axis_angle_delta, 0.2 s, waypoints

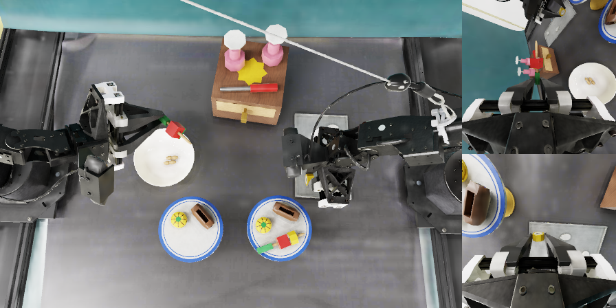R -1 -159 57, -9 25 -96, 100 4 -8, 24. L 64 139 210, 41 -80 -44, -51 20 -84, 10. Camera -173 1 787, 29 1 -96, 3 -100 -1

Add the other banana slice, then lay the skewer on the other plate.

right position: -1.0 5.0 4.2; rotation: 0.21 0.63 -0.75 19.2; gripper: 2.2
left position: 0.0 0.0 0.0; rotation: 0.67 -0.69 -0.25 0.2; gripper: 0.0
